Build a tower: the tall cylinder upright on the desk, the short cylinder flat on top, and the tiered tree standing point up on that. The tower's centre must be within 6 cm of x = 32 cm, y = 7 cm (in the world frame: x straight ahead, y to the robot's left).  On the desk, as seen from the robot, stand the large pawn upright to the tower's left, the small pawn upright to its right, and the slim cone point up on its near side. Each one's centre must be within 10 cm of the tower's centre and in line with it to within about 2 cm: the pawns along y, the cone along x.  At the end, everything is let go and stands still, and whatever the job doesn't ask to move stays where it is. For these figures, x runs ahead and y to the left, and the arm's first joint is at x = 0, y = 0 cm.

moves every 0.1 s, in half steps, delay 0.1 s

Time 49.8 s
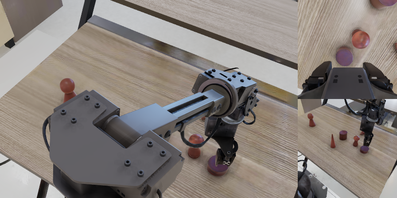C551 R531636327500600501495501400049

R501528488498488502500
R503524488498490502500
R503520488498492502500
R501520490498492502500
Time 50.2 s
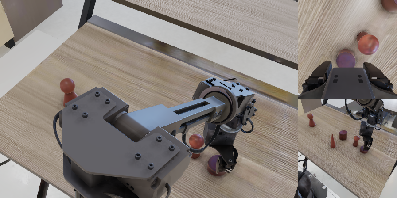C551 R531640326499600500503500400049

R500508496
R500498500
hold
hold
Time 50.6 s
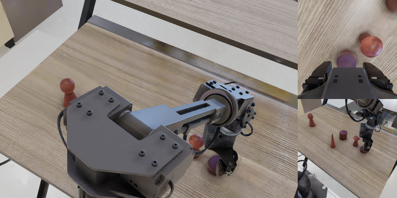C551 R531641326499600500505500400049

hold
R500500496
hold
R502516498
R500534500
R496544496
R495546492
R497524494
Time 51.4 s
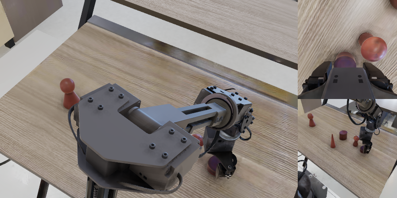C551 R532647326500600500505500400049

R498502498
R500496500502500500494
R498500500502500500494
R498500500500500500487
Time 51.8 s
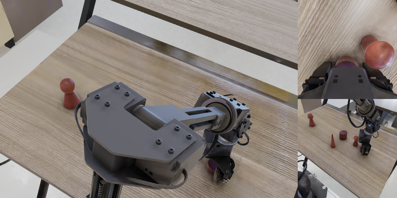C551 R532648326499600500505500400045

R498500498500500500487
R500498498500500500487
R500500498500500500487
R500500498500500502494
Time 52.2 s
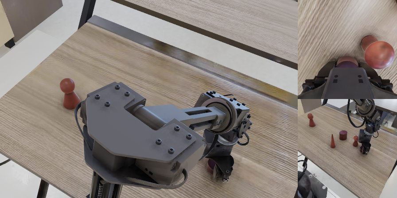C551 R532648326499600500505500400035

R498500500500498502494
R498476500500498500494
R498454498500500500504
R502426500
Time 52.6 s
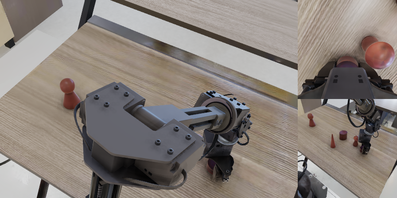C551 R531646325498600499505499400035

R508406505504500496500
R506444504504500496500
R502488500
R500502496
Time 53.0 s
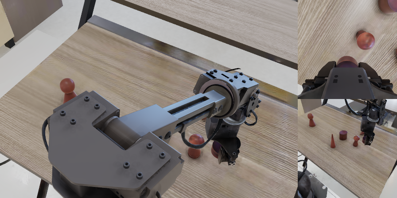C551 R532634326500600501505501400035

R500502496
R498502496
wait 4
R490480503
R481458510
R462464527
R446476544
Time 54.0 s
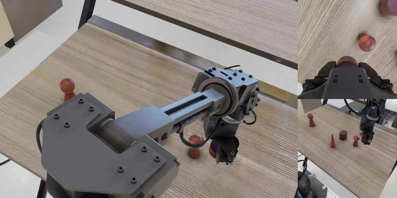C551 R529630327499600500503500400035

R438484545
R436490545
R436490547
R436492545
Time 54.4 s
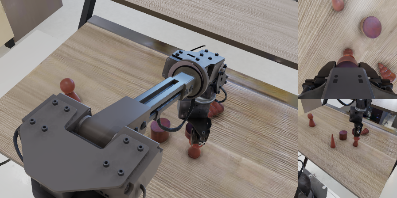C551 R517629335499600500503500400035

R438504543
R443514539
R457512529
R474524518
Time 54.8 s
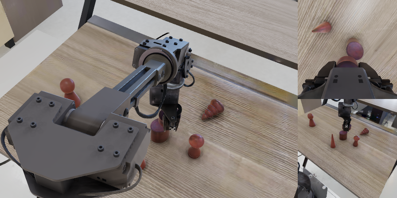C551 R506630341498600499505499400035

R487532515
R489534507
R490528503
R492524499498498500500
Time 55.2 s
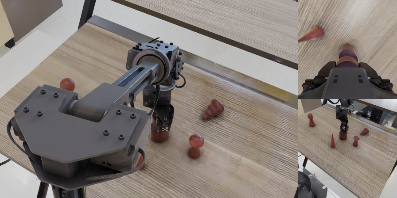C551 R505635343499600501505501400035

R492520499
R494518501
R492516501
R496504502
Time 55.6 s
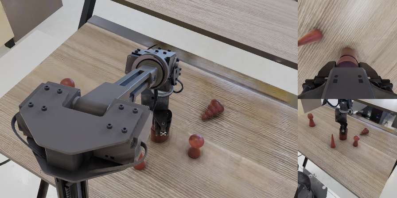C551 R504638343499600500506500400035

R502494502
R502494502500500500515
R500498504502500500515
R500498504502500500510
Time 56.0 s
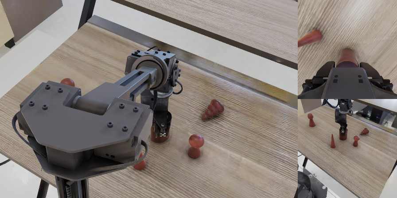C551 R504638343499600500506500400048

hold
hold
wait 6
R506472504500496496500
R511446507501490494500
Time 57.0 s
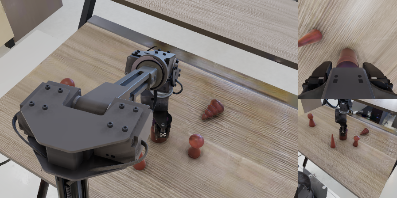C551 R505637344499600500506500400049

R535452519505480488500
R558466529509470483500
R560490527508466481500
R564504525506468480500
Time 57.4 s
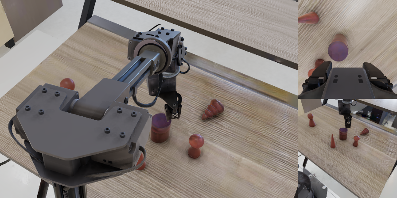C551 R512629349508599506526504404049

R562512523504470482500
R562512525506468480500
R560514523505470482500
R554514521505478486500
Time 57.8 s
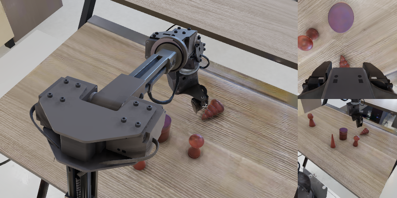C551 R523631354518597514549504413049

R547512514503482488500
R536516507501486490500
R526520504501492492500
R520520502499492494500
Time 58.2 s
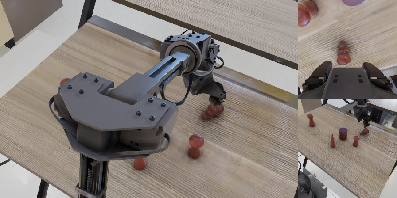C551 R530633357522596519557503418049

R518516500499494494500
R518516500501494494500
R516514499500494496500
R512514497
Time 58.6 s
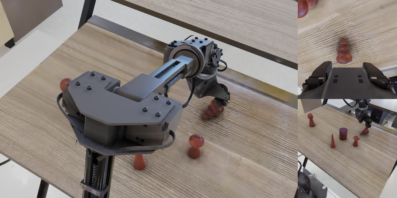C551 R532635358525595521561502421049

R504506496
R496500498
hold
hold
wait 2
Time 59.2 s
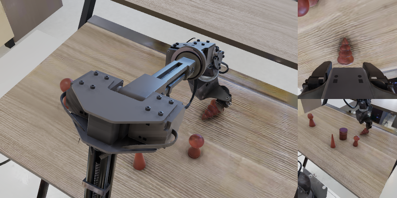C551 R533636358525595521561501421049

hold
hold
R500518498
R500538498500502502500
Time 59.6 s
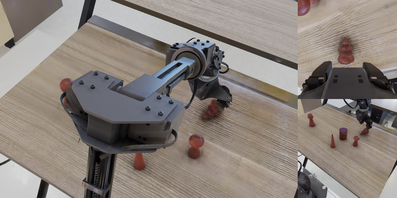C551 R533636359526594522562501421049

R498548498
R498554496
R501550492
R503548486496502502500
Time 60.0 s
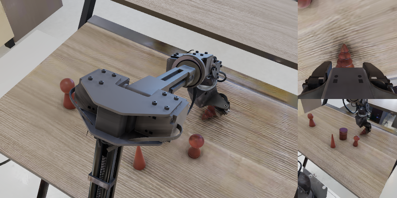C551 R533644359525594522562502422049

R499526494
R498502502500500500500
R500496502502500500494
R498500500500502500494
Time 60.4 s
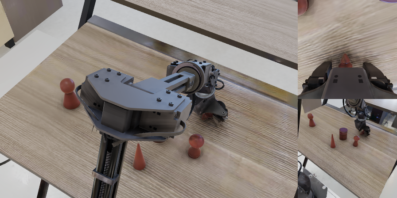C551 R533648358525595521562501421047

R498500500500500500487
R500500500500500500487
R500502500500500500487
R498502500500500502487
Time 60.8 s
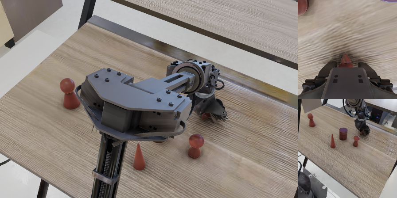C551 R533647358525595520562501421031

R500502498500500502487
R500500500500502500487
R500500500500502500487
R498500500500500500487
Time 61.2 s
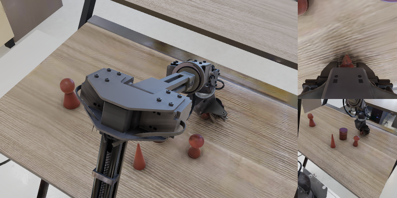C551 R533647358525595520562501421028

R498502500500500500487
R500502500500500502504
hold
R500478500
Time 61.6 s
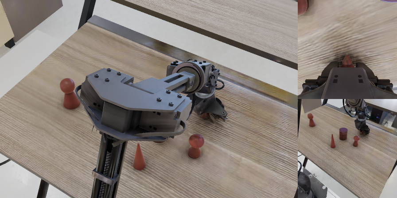C551 R533647358525595520562501421027

R498454500
R500428500
R503402506506500499500
R501440508506502499500
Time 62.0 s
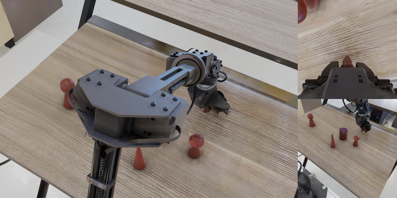C551 R533636358526595519562499422027

R500486504
R498504500
R498504500
R496504500
R496504500
hold
R494486496497502510500
R489470493495504518500
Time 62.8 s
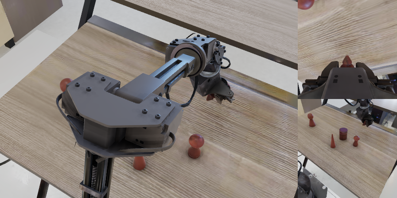C551 R532633358525595520561501421027

R483468493494508526500
R483474491493512532500
R485480489493514536500
R485486491493512536500
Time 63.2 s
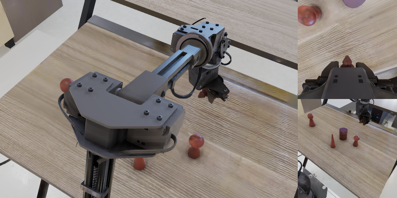C551 R527628356505599513554508417027

R485490491493512536500
R485494489491512537500
R485496489491512537500
R487496489491514535500
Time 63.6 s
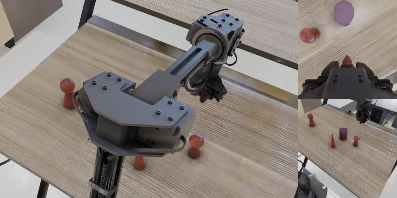C551 R522626353479598507545515412027

R485496491491514535500
R485496491491514537500
R487496491489514537500
R487496491489514537500
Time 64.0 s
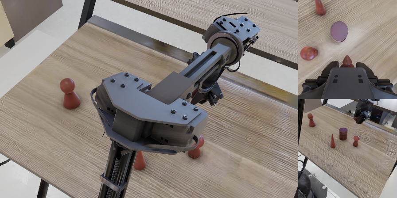C551 R518626351455589502534519408027

R487496491491516537500
R487496491491514537500
R487494491491514537500
R487496491489514537500
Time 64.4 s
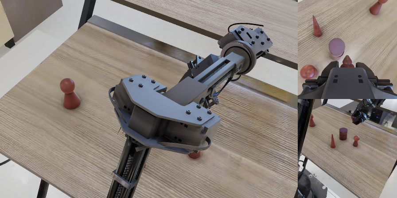C551 R514624350433575501520520404027

R485496491489514537500
R485494491489514537500
R483494489489514537500
R483498487489514539500
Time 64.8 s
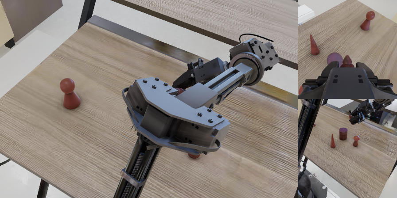C551 R510622348417556504507517402027

R481498486489512539500
R481498486489512539500
R479500486487514539500
R479502484487514539500
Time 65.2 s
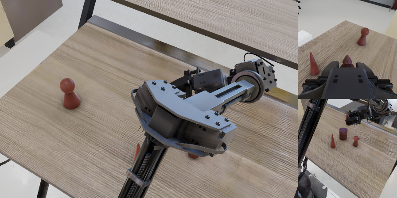C551 R505622346406533508495510401027

R479510484489512537500
R483518489491512533500
R491514493494508522500
R499514494495504510500
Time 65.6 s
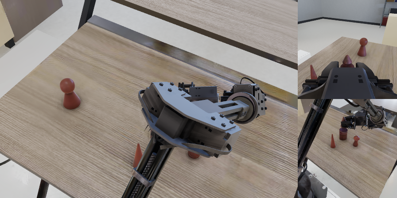C551 R501625344402514513487500401027

R502514496
R502516496
R502518496
R502516496
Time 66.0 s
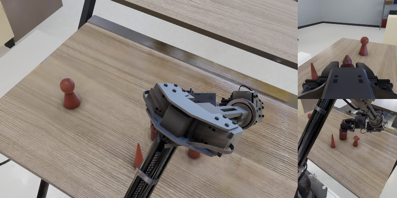C551 R501627344402512513487499401027

R502504498
R500492502
R500496500500500502524
R502500498500500502524
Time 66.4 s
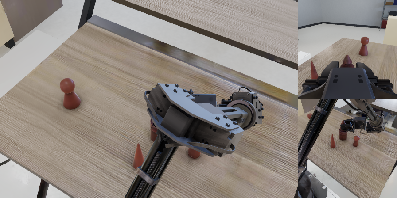C551 R501627344402512513487500401034

R502500500500502502515
hold
hold
hold
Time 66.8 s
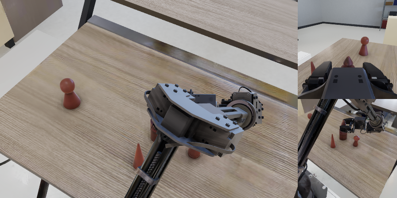C551 R501627344401512513487500401049

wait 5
R498470502
R498442502
R475440510499500490500
R454446518500500480500
R446470520497500470500
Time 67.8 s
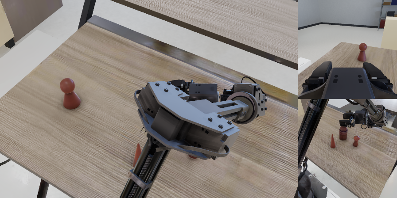C551 R499617345402516516484499401049

R438492525495498461500
R442502521493498461500
R446506518491498459500
R449506516491498459500
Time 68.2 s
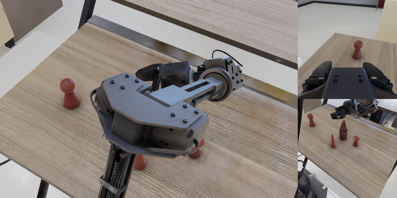C551 R489618351410541518480498402049

R450506516493498461500
R453506514493498459500
R453506512491498459500
R453506514493496461500
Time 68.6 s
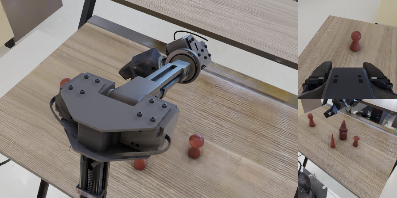C551 R482620354426565515477496403049

R453506514493496461500
R454506516493498459500
R454504516495496459500
R452502518497496460500
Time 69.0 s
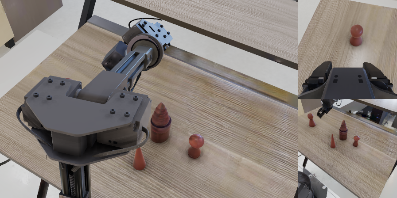C551 R474624356446584509474493404049

R452500520497498460500
R450500522497496462500
R450502524497496462500
R448506522495496463500
